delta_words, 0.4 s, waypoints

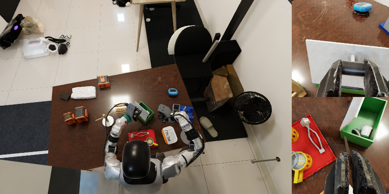R 74 942 340, -71 66 23, 40 11 91, 3. L -62 982 402, 62 41 67, 73 0 -68, 28. Camera 1135, -1 89 46, 100 1 0

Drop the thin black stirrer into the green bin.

R left 14 down 29 away 49 tipaway 5 cw 4 tipleft 7 close 3 L tipaway 0 close 6
